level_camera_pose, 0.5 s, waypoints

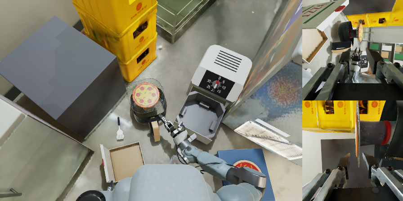R 46 1222 388, -61 -1 79, 3 100 4, 28. L -203 1107 -1, 17 31 94, 8 -95 30, 30. Camera 1449, -1 93 37, 100 1 0
R512805347439499579503600504028 L449777250517531594508405530030

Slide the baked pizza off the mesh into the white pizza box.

R512808350441500581500600500028
